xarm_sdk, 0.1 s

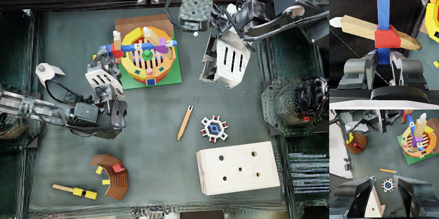R 8 -121 391, -6 40 -91, 95 -27 -18, 36. L 125 113 242, 97 16 -19, -15 -21 -97, 17. Camera -191 -26 901, 23 -2 -97, -5 -100 0
right.set_servo_cartesian([8.1, -121.4, 391.1, -168.7, -21.4, 69.8])
right.set_gripper_position(478)
left.set_servo_cartesian([125.4, 112.6, 241.9, -101.1, -10.3, -78.7])
left.set_gripper_position(233)

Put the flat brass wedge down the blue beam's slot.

right.set_servo_cartesian([4.8, -155.9, 367.6, -172.1, -16.9, 74.3])
right.set_gripper_position(477)
left.set_servo_cartesian([148.2, 107.0, 235.0, -96.0, -5.4, -76.4])
left.set_gripper_position(0)
